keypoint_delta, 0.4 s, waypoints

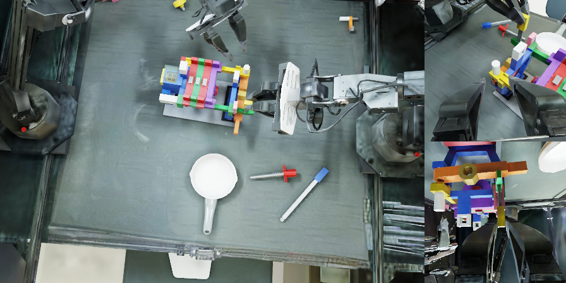R 88 851 288, -71 69 10, -15 -1 -99, 9. L 61 869 423, 51 49 -71, -82 1 -58, 31. Camera 1031, 0 97 23, 100 0 0

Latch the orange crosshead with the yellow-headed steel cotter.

R499514499500501491503501509 L500500500496500497504500503
